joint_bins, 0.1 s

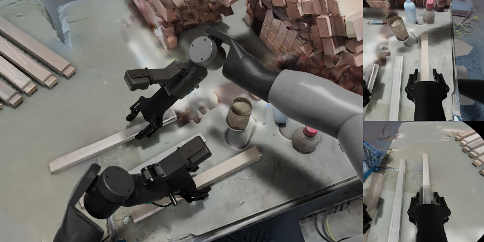R joints 64 24 -71 -52 30 9 64, 526 -20 35, 1 77 -64, 100 -1 0, 51. L joints -39 30 60 -106 -21 46 -44, 329 -95 37, 0 -72 -69, -100 0 0, 50. Camera 125 59 766, 43 -22 -87, -46 -89 0

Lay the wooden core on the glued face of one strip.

129 127 128 131 128 126 130 177 128 128 128 129 128 128 128 175
